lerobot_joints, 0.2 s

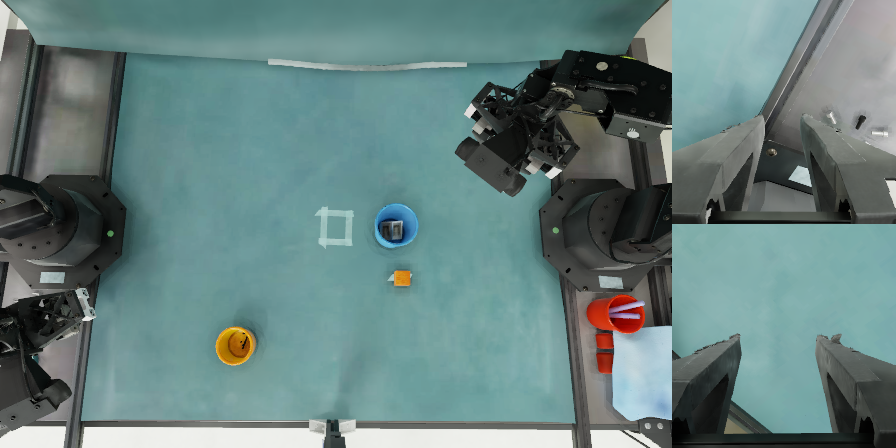R joints -27 -19 39 0 71 -77, 107 -256 155, -2 -1 -100, 65 76 -2, 40. L joints -70 -27 57 0 63 -6, -154 414 96, 6 4 -100, -42 91 1, 19. Camera -146 3 788, 21 -1 -98, 1 -100 1
{"right_j1.pos": -26.9, "right_j2.pos": -19.2, "right_j3.pos": 39.2, "right_j4.pos": 0.5, "right_j5.pos": 70.9, "right_j6.pos": -76.7, "right_grip.pos": 60, "left_j1.pos": -70.4, "left_j2.pos": -26.6, "left_j3.pos": 57.1, "left_j4.pos": -0.4, "left_j5.pos": 63.4, "left_j6.pos": -5.6, "left_grip.pos": 29}

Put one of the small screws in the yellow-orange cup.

{"right_j1.pos": -26.9, "right_j2.pos": -19.2, "right_j3.pos": 39.2, "right_j4.pos": 0.5, "right_j5.pos": 70.9, "right_j6.pos": -76.7, "right_grip.pos": 61, "left_j1.pos": -95.3, "left_j2.pos": -27.4, "left_j3.pos": 62.3, "left_j4.pos": -0.7, "left_j5.pos": 61.4, "left_j6.pos": -21.1, "left_grip.pos": 31}
